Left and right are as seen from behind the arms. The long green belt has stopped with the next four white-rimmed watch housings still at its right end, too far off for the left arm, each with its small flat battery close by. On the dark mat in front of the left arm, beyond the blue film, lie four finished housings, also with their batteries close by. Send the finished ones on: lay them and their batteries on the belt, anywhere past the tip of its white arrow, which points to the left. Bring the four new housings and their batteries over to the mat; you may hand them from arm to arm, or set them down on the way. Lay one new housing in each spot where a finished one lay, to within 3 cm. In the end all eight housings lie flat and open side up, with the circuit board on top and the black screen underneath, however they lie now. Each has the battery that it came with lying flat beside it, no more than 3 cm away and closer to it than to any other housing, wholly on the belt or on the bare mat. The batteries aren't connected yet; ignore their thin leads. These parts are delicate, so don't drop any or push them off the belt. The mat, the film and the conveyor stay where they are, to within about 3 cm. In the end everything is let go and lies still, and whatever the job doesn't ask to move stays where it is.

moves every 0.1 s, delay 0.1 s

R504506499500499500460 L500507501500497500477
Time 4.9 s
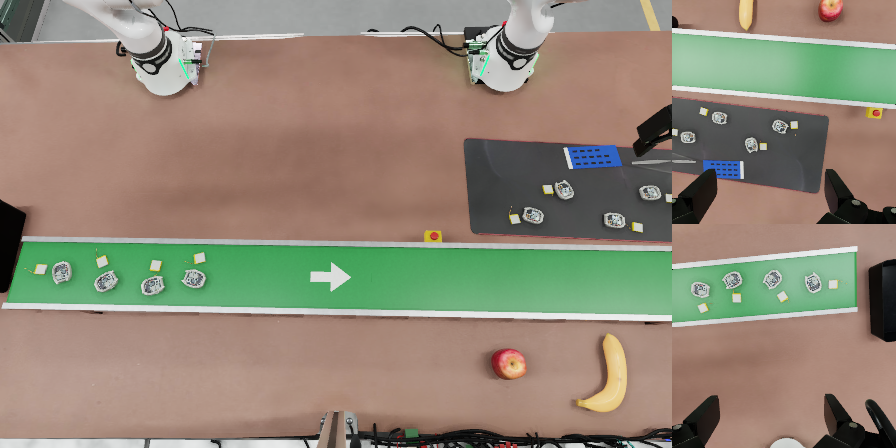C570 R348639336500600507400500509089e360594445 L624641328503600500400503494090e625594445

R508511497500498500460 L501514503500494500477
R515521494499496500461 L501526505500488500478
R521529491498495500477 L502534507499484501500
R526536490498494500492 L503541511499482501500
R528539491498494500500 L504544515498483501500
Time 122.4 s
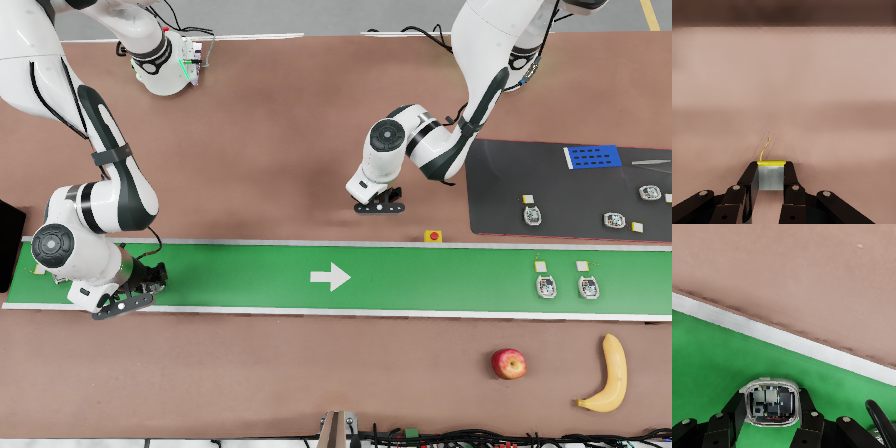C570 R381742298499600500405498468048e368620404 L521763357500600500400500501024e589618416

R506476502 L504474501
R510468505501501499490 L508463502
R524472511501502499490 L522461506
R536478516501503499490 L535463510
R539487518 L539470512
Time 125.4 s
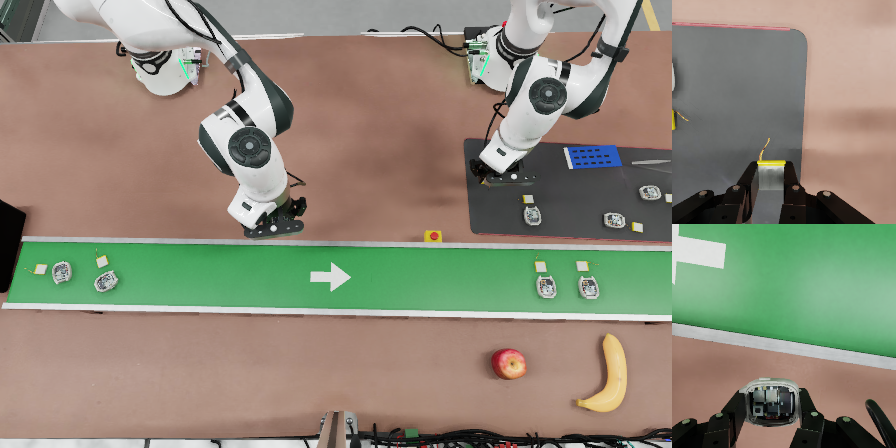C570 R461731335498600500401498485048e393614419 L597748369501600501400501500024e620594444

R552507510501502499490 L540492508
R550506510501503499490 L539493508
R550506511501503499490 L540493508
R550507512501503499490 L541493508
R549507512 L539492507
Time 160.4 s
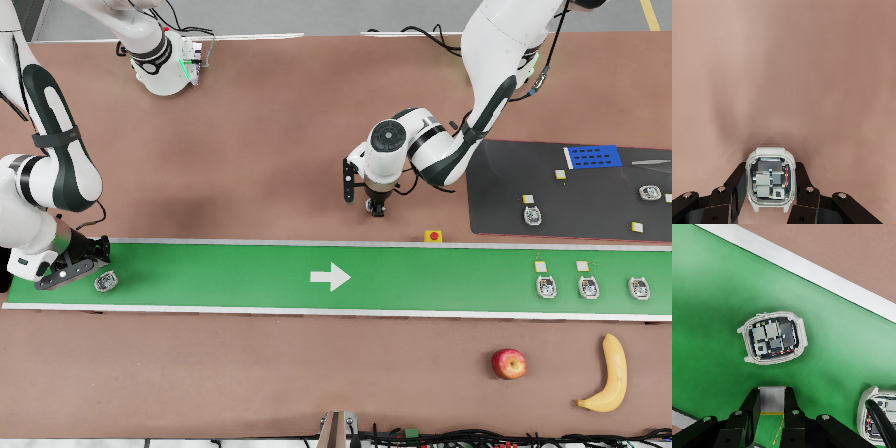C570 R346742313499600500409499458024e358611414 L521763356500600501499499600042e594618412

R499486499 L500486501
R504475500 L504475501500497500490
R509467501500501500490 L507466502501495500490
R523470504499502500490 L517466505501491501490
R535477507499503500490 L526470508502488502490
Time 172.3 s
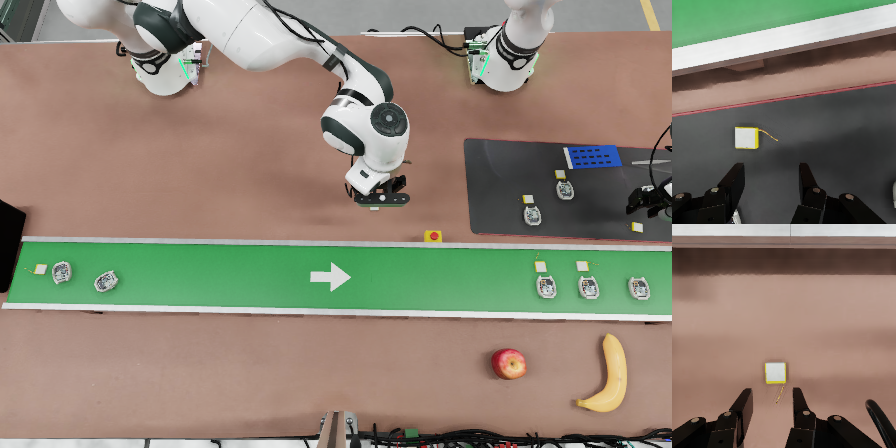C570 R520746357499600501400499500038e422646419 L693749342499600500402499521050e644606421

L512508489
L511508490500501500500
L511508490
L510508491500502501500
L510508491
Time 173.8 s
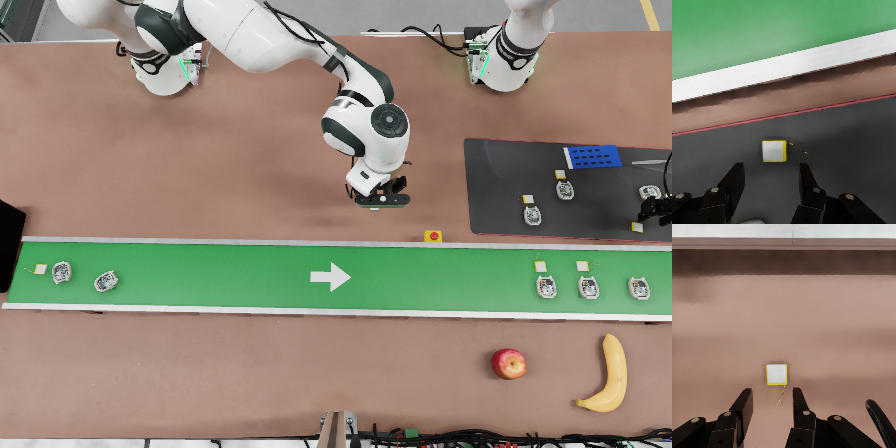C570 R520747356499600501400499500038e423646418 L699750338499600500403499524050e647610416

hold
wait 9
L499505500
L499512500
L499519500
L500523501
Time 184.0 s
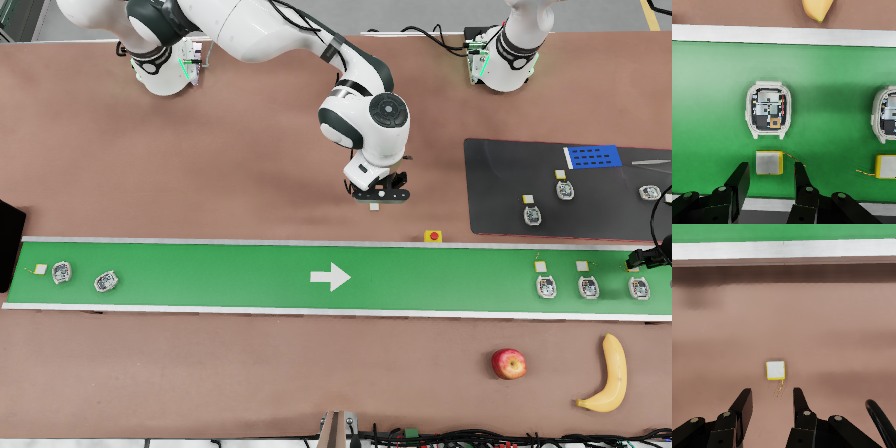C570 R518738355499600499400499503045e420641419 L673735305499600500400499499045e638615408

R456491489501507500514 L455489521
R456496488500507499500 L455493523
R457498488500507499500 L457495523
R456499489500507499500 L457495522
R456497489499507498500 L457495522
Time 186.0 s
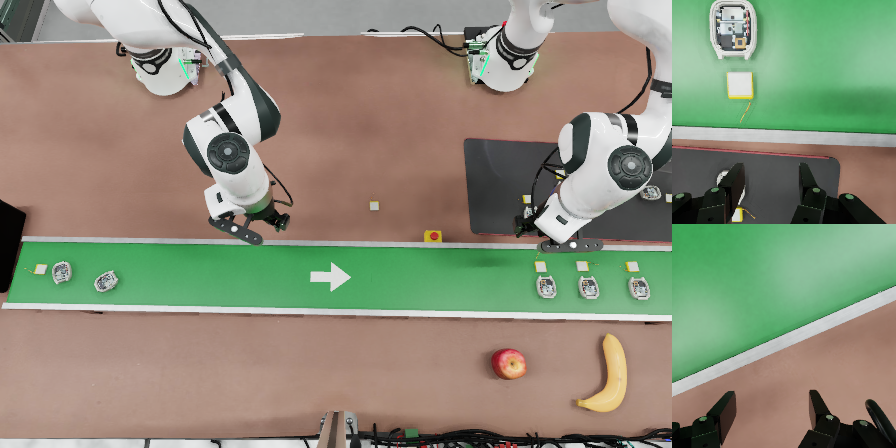C570 R449733334498600502409497542066e391611421 L609734325499600503400499499050e621601424

R463497485499503498500 L461495519
R463498484498503498500 L461495519
R462498483498503498500 L460495519
R464498484498503498500 L461495518
R463497483498503499500 L461495518
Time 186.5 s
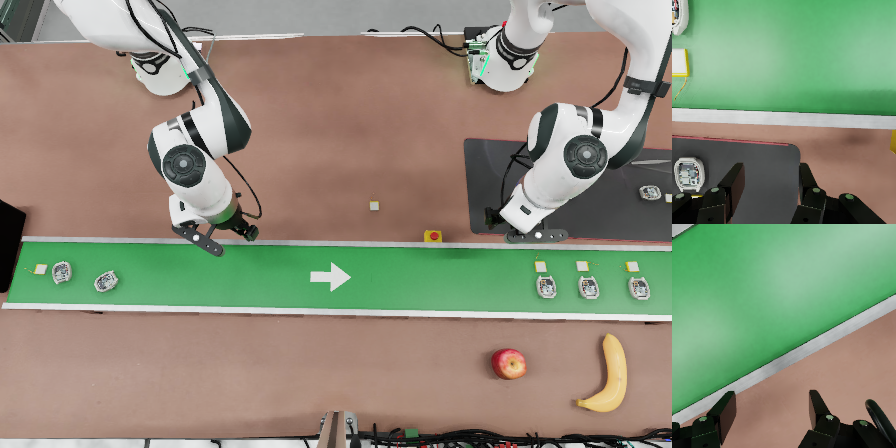C570 R432732329498600502414497550066e385609421 L594734331500600503400500499050e618601427

R463497483498504499500 L461495518
R464497483498503499500 L462496518
R463497482498503498500 L461496518
R462498481498503498500 L461496518
R463498481498503498500 L462496518
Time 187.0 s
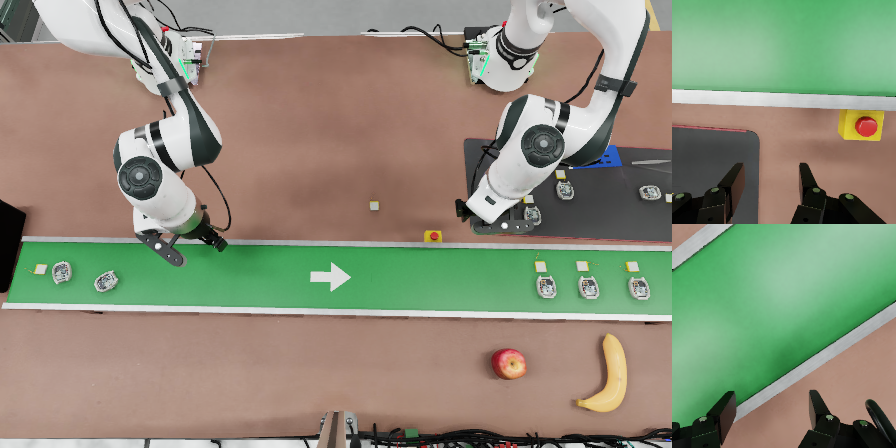C570 R415732324498600503419497558066e381608421 L578734336500600503400500499050e614600428

R463498481498503499500 L461497517
R463498481498503499500 L461498517
R464497481498503499500 L462500515
R463497481498503499500 L461503514
R462497480498503499500 L460506513
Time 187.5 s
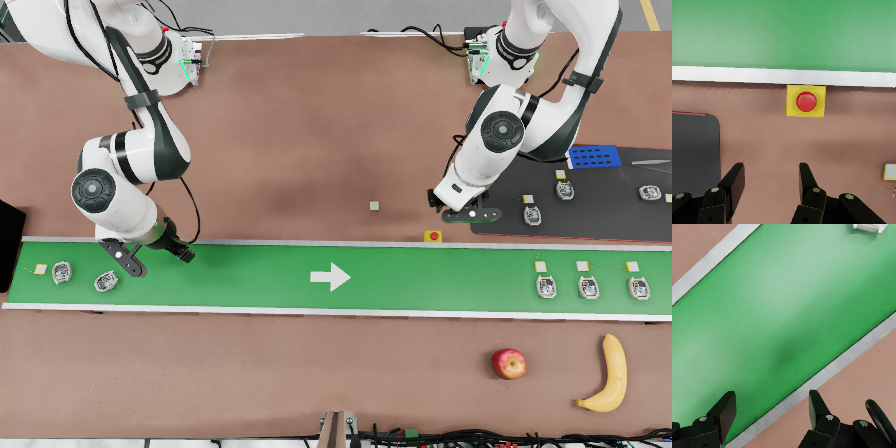C570 R398732318498600503424497565066e376608420 L563734343500600502400500499050e611600429

R463497479498503499500 L460509512
R463497477498503499500 L458513511
R463497476498503499500 L457517509
R464498475498503499500 L458518507
R463499474498503500500 L457520505
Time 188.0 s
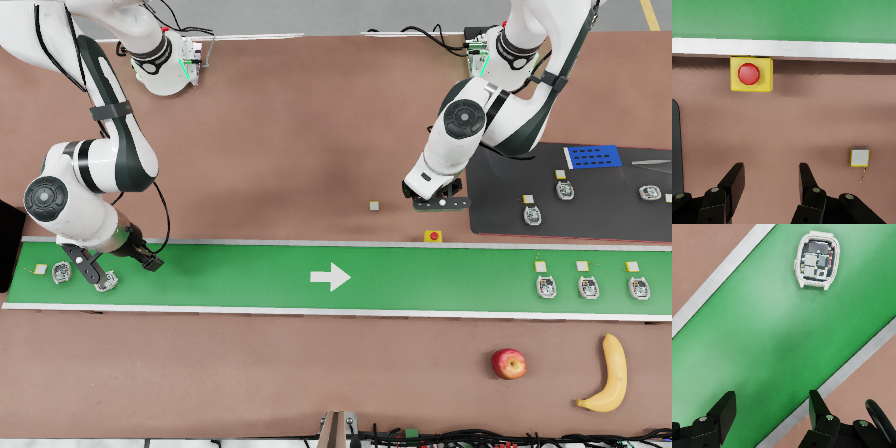C570 R381731314499600502431498572066e372608418 L549737349500600501400500499050e607602429

R462500473499503500500 L457522505
R463502472499503500500 L458522504
R464503472500503500500 L458523505
R468504474501502500500 L461522504
R473505475501501500500 L465519503
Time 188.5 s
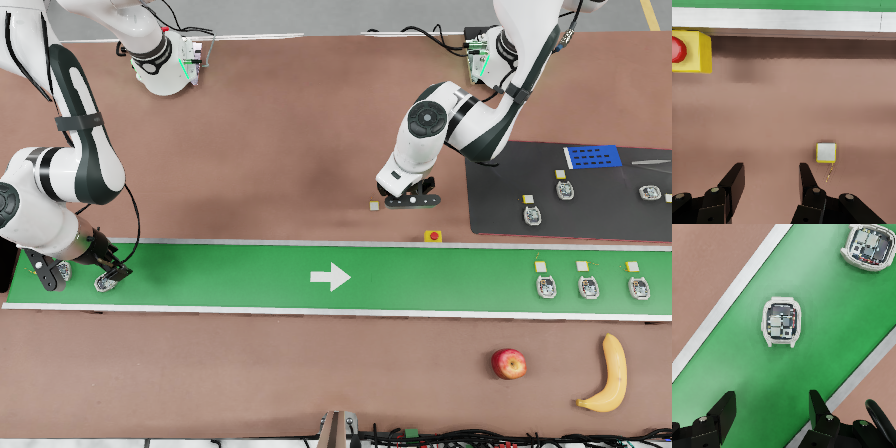C570 R365729309499600500438499579066e368609417 L535743354500600501400500499050e601606425

R479504477501500500500 L470516501
R488504480 L478512499
R491504482500498500500 L481510498
R493504483500498500500 L483508498
R493504484 L483508498
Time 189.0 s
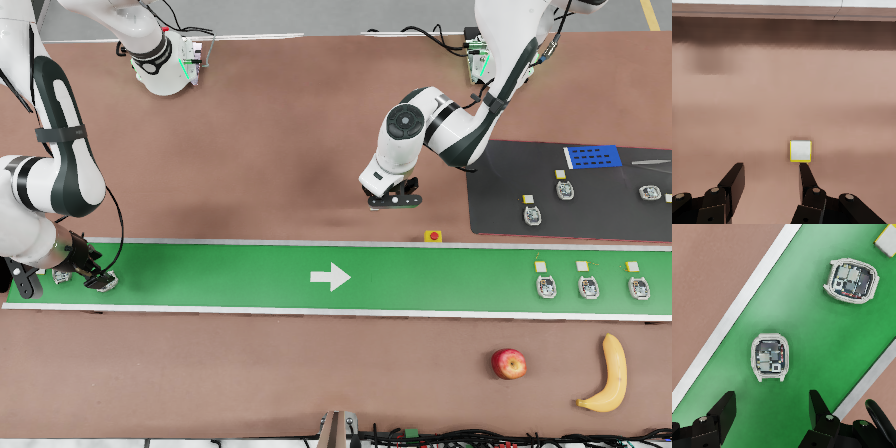C570 R357730306499600501442499581066e366611414 L528748356500600501400500499050e596609422

R492504484500498500500 L483507499
R492504485 L484508499
R492504485 L484508499
R493504485501498500500 L485508499
R495503486 L487507498
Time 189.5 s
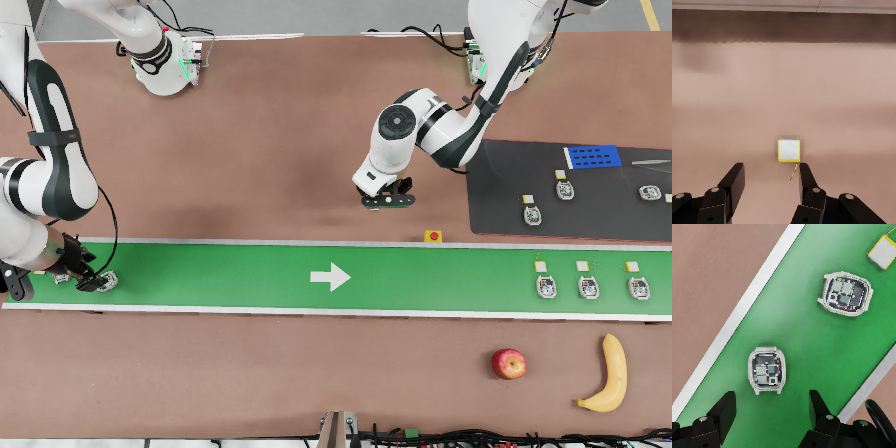C570 R353730305499600500444500583066e365611413 L524750357500600501400501499050e594611421

R498504486501497500500 L489505497
R501504487501496500500 L491504497
R502504488501496500500 L492503497
R502504488500496500500 L493503497
R502504488500496500500 L493503497
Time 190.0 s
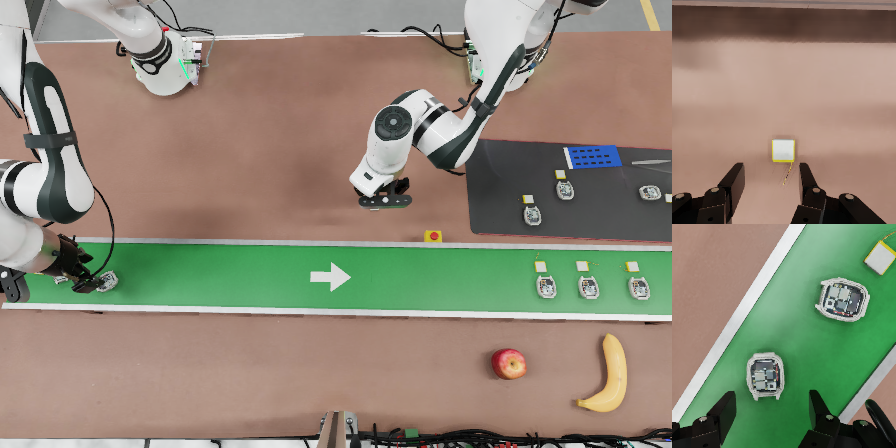C570 R352729304500600501444499583066e365612412 L523751357500600501400500499050e593612420

R502503489500497500500 L494503497
R502502491 L496502498
R502501494 L498501498
R501499497 L500500499
hold
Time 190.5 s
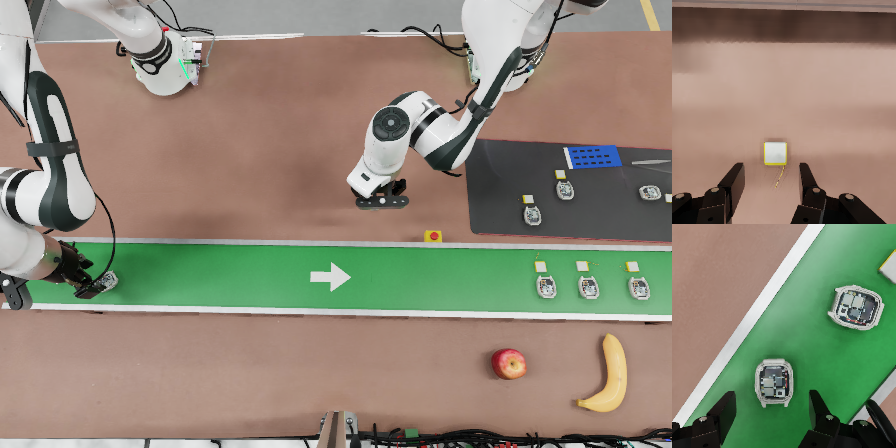C570 R352731301499600501442499581066e365614409 L521751356499600501400499499049e593612420

R501498502 L502499499
R501498503 L502499499
R501499503 L502499499
R501499503
R500498503
R500498503
R500498503
R500498503
R500506503 L500506502
R500513504 L499513502
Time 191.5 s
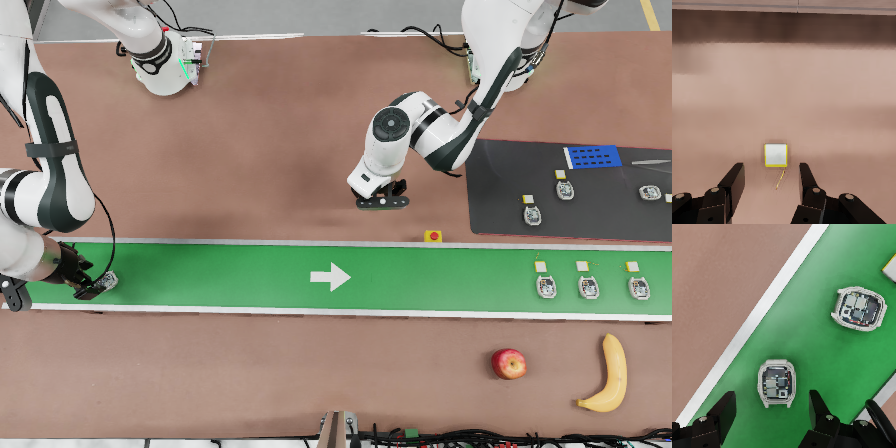C570 R352731301500600501442499581066e365615409 L521752356499600500400499499049e592613419

R500519503 L499519502
R500521500 L500523503
R499521496 L500523502500501500500
R499521494 L500520502
R499520492 L500517501
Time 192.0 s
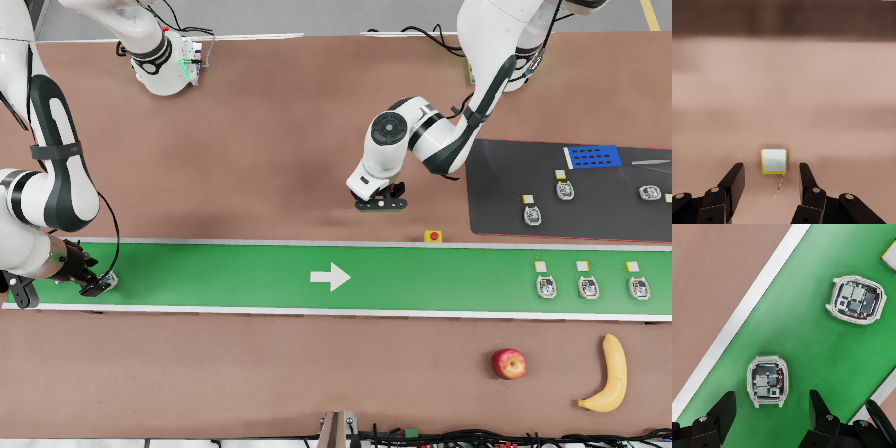C570 R353735303500600503442498581066e365615409 L521757356499600500400499500049e591615418

R499519492 L500514501
R498517492 L500511500
R498516492 L500511500
R498515492 L499511500
R498513492 L499509500
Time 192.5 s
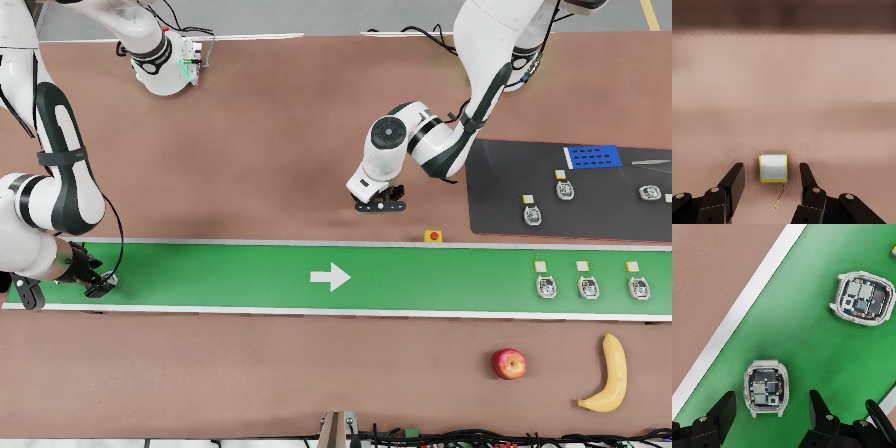C570 R353739303500600503442498582066e365616407 L521761357500600500400500501049e590617416

R499511492 L499507500
R499509492 L499505500
R499508492 L499503499
R498507492 L499503499
R498507492 L499502499
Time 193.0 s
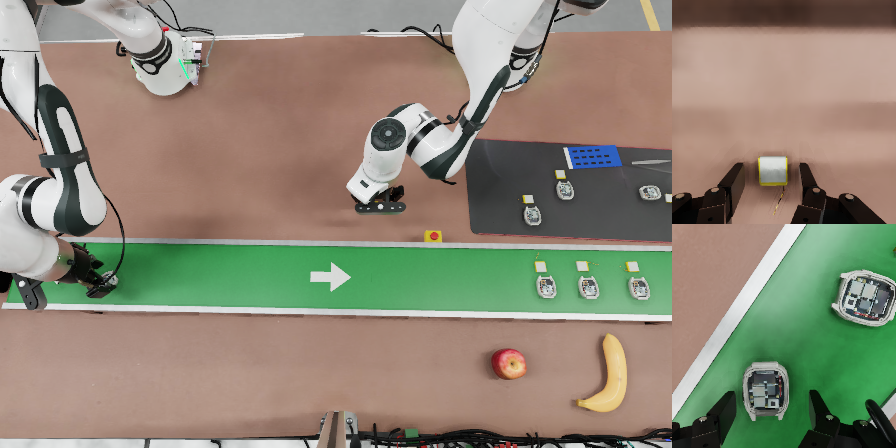C570 R353740303500600503442498582066e365617407 L521762357500600500400500500049e589617416

R498507494
R499506496
R500503497
hold
R500498499
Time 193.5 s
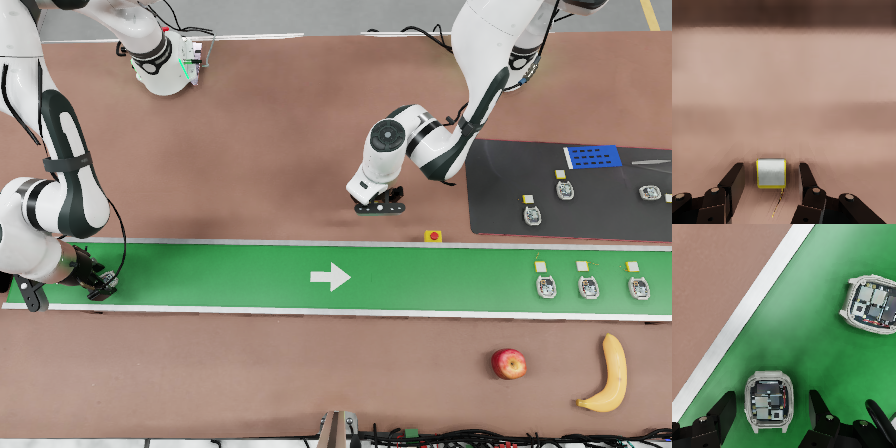C570 R352742302500600501442499581066e365618406 L521763356499600500400499500049e589618416

R500497499
R500497499
R500498499
hold
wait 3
R500500501501500500460 L500499501500500500460
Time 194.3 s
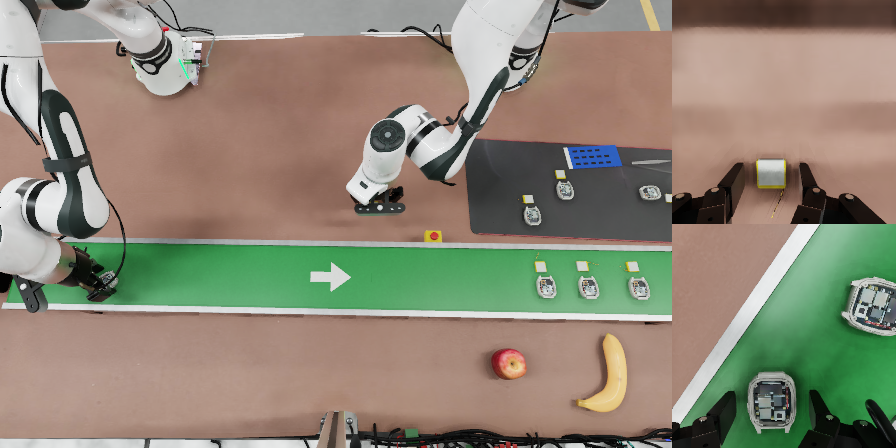C570 R352742301499600500442499581066e365618406 L521763356499600500400499500049e589618416

R500500501501500500460 L500499501500500500460
R500500501501500500460 L500500501500500500460
R500500501501500500460 L500499501500500500470
R500500501501500500460 L500499501500500500476
R500500501500500500460 L500500501500500500476
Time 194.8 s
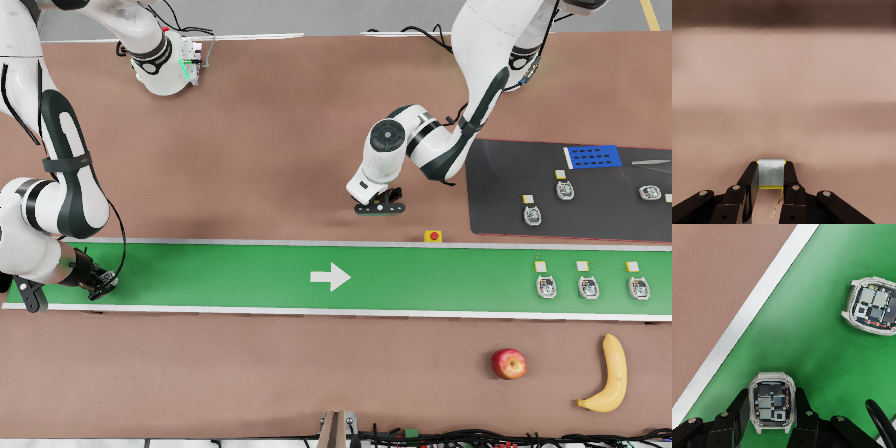C570 R352742301500600501442499581041e365618406 L521763356499600500400499500024e589618416

R500500500500500500460 L500500501500500500476
L500500501
L500499501
L500500501
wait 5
R500493500 L501493500
R500486500 L501486500
R505475502500498500490 L505474500
R509466505500496500490 L508462501
R522468511500494500490 L523459502
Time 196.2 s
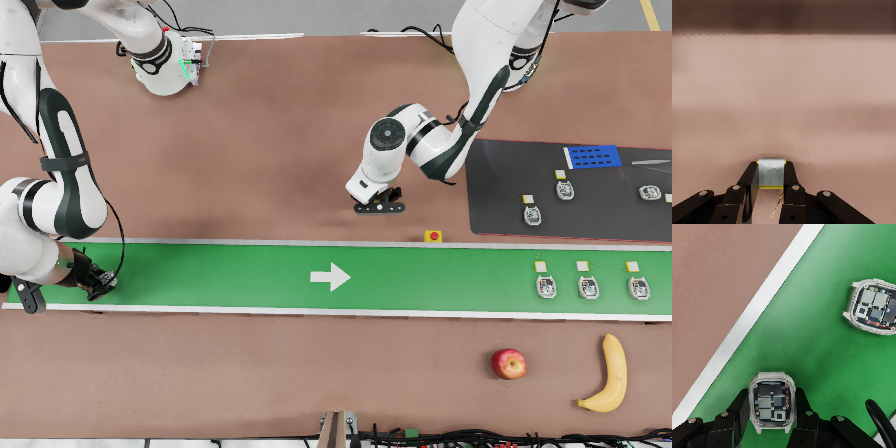C570 R353739300500600501441499581041e365618406 L520761356499600499400499500024e590617416

R535473517500493501490 L537461505
R537482519500493502490 L542469508
R541491524501493502490 L548477510
R540496526501493503490 L549482512503501501490
R539497526500494503490 L547485513503501502490
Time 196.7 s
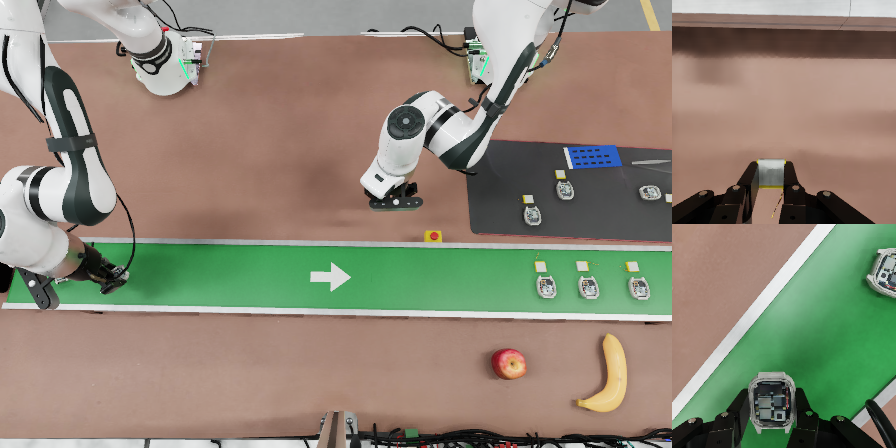C570 R366732303502600501435501576041e368613411 L531751353501600497400501499024e596609421

R540497526500494503490 L547487512503500502490
R540497525499494503490 L546488511503500503490
R539496523498494503490 L545489510502501503490
R539497523498494504490 L545490510502501503490
R540497522497495504490 L546490510501501503490
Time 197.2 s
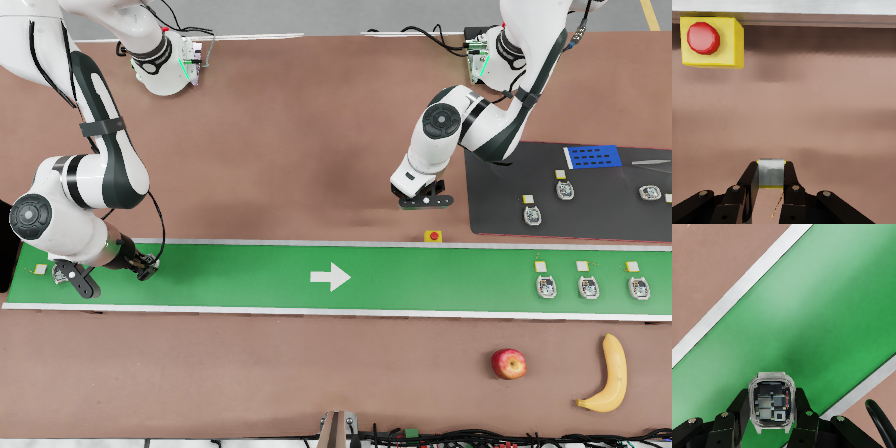C570 R383732309502600503428499569041e372611414 L547748354501600499400501499024e603604425

R539497522497495503490 L545491509
R540497521497495503490 L546491508
R540497521497494503490 L547492508
R538497520497494503490 L546492508
R539498520497494503490 L547492507
